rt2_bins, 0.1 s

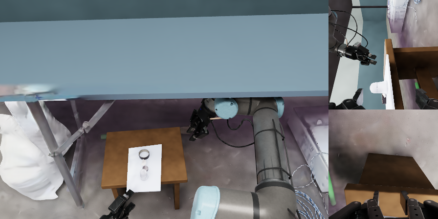R 588 -257 345, 5 46 -89, -99 10 0, 40. L 403 41 305, 61 -79 -5, 0 6 -100, 88. Camera -109 38 1233, 69 -18 -70, -28 -96 -3

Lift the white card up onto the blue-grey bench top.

0 128 128 128 128 128 128 141 128 127 128 127 128 128 0
